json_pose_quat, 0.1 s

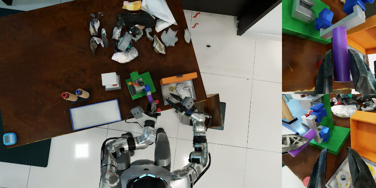R 349 -142 106, 65 75 -13, 73 -66 -18, 26. L 328 -53 89, 90 -15 -41, 20 -69 69, 20. Camera 261 5 1189, 10 -1 -99, -5 -100 0
{"right": {"position": [0.349, -0.142, 0.106], "rotation": [0.325, -0.709, -0.249, -0.574], "gripper": 0.026}, "left": {"position": [0.328, -0.053, 0.089], "rotation": [0.267, 0.787, 0.287, 0.476], "gripper": 0.020}}

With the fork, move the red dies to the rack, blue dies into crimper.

{"right": {"rotation": [0.325, -0.709, -0.250, -0.574]}, "left": {"position": [0.335, -0.052, 0.091], "rotation": [0.271, 0.786, 0.289, 0.475], "gripper": 0.000}}
